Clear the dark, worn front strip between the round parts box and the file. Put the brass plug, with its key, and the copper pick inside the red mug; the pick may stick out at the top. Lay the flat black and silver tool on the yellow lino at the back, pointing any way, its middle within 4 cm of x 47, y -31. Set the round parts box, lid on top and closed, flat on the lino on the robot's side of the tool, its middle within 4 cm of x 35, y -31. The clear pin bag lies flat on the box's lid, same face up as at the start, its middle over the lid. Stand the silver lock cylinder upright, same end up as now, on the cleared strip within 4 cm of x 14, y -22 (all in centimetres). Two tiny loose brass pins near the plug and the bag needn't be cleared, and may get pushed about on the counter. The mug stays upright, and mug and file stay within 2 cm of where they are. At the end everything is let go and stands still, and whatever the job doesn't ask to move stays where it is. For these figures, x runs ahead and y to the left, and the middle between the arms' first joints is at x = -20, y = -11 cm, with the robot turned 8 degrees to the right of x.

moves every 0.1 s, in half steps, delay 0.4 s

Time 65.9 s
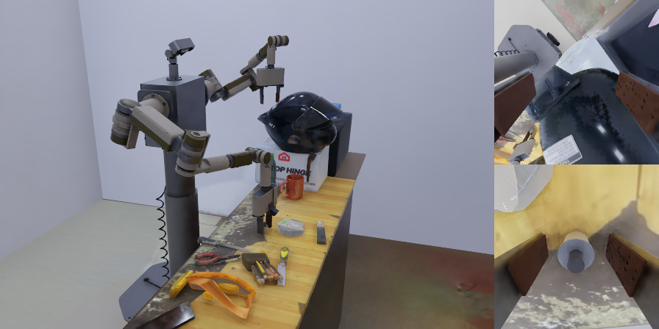C520 R514714645501600500447500415060 L529617811498600500590501544084

R500500500500500500470
R500500500500500500470
R500476500
R500450500
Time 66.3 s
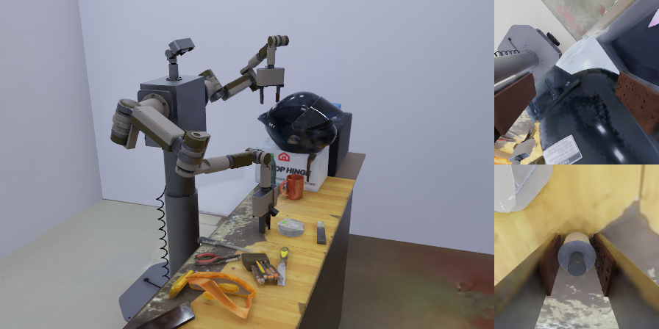C520 R514714645501600500447500415031 L529617811498600500590501544084

R502466499
R504490499
hold
hold
R489504521
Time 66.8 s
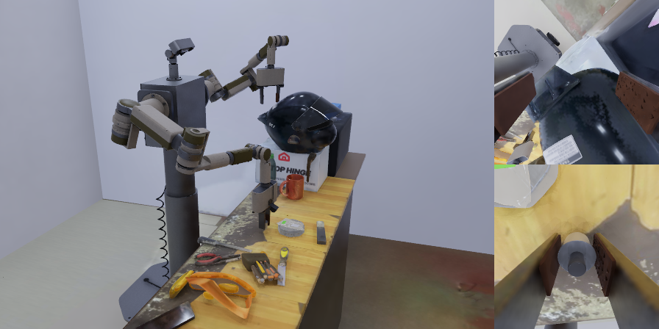C520 R515708645501600500447500415031 L529617811498600500590501544084

R464510575498498501490
R436512631
R420506656
R420500646
R448496594504500499490
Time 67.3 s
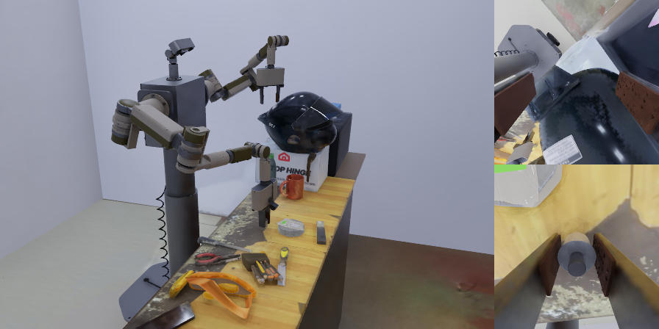C520 R512709651501600498447499415031 L529617811498600500590501544084

R478498543
R497500508
hold
hold
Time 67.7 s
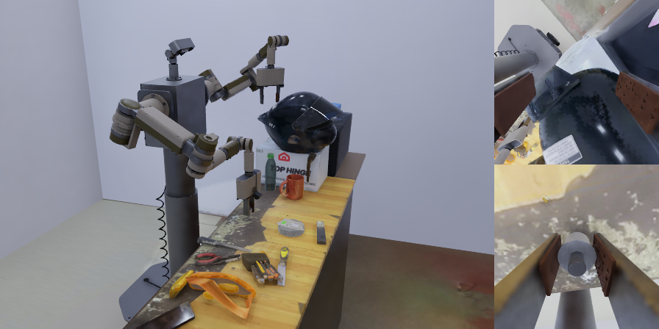C520 R498709678501600499447500415031 L529617811498600500590501544084

hold
R500512500
R500524500
R498528501
R498516501500500500527
R498504501500500500527
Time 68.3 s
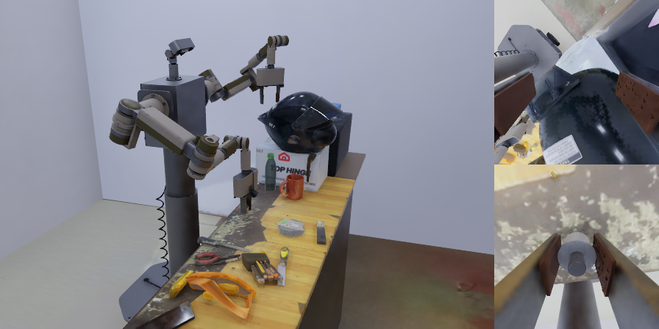C520 R497710680502600500447501415031 L529617811498600500590501544084

R498500501500500500517
hold
hold
hold
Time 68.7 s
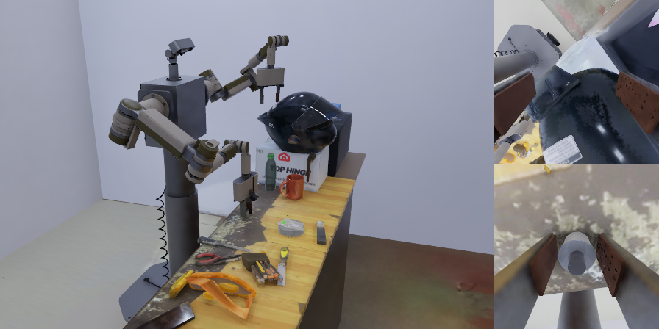C520 R496714680501600500447500415057 L529617811498600500590501544084

R501454497
R501410497
R508408465
R513422431
R512430419500500500527
R514432413497500499527
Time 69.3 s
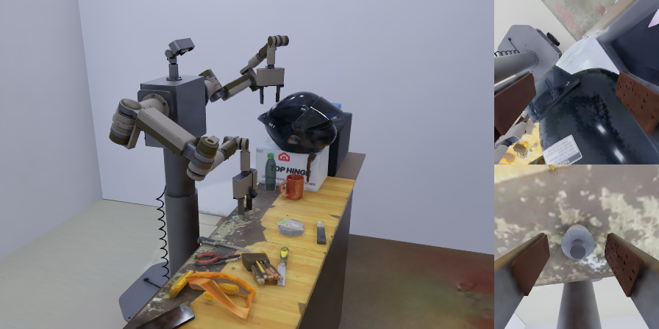C520 R495708681500600501447501415057 L529617811498600500590501544084

R514432411497502499508
R512434414
R512434414
R512434414
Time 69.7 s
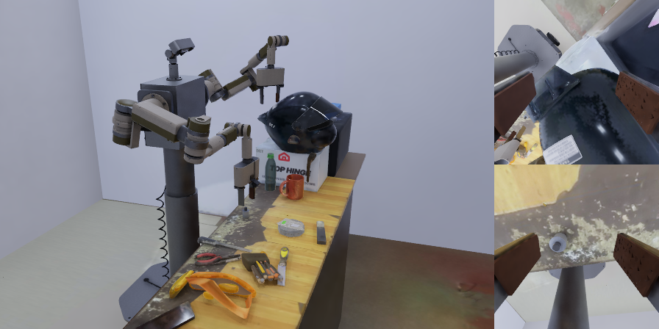C520 R497691667500600500447500415080 L529617811498600500590501544084

R509462450
R503488486
hold
hold
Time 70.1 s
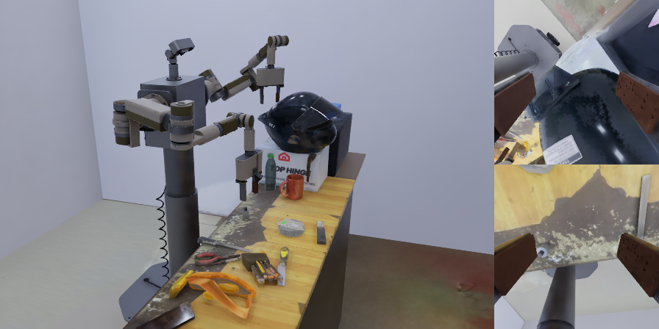C520 R499675647500600500447500415084 L529617811498600500590501544084

hold
hold
hold
hold
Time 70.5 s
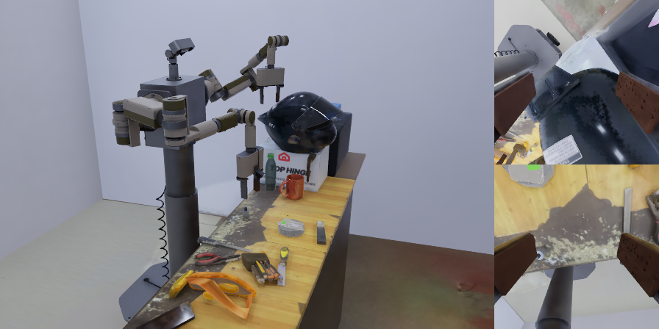C520 R500673645501600499447500415084 L529617811498600500590501544084

hold
hold
hold
hold
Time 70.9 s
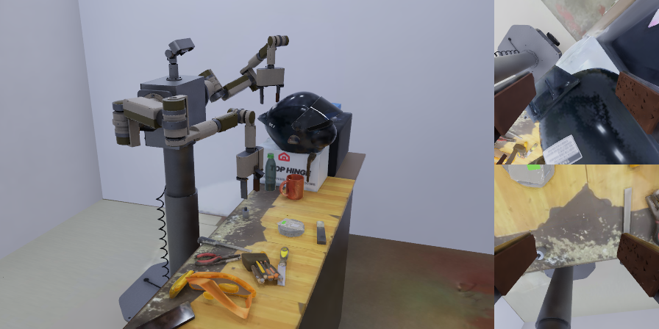C520 R500673645501600499447500415084 L529617811498600500590501544084

hold
hold
hold
hold
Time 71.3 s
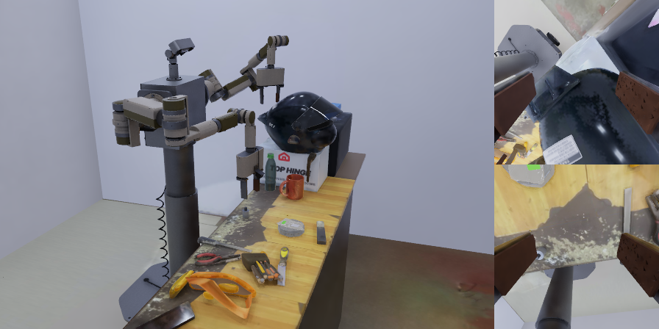C520 R500673645501600499447500415084 L529617811498600500590501544084

done
